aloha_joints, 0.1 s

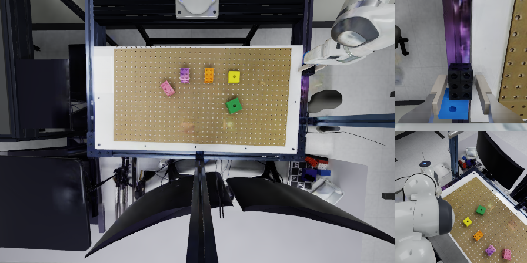R joints 47 42 12 -100 -12 140 113, 347 561 16, 0 0 -100, -3 -100 0, 52. Camera 624 13 694, 6 -1 -100, 0 100 -1
[0.819, 0.727, 0.214, -1.753, -0.216, 2.445, 1.967, 0.66]

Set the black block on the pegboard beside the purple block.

[0.821, 0.727, 0.214, -1.749, -0.215, 2.441, 1.966, 0.52]
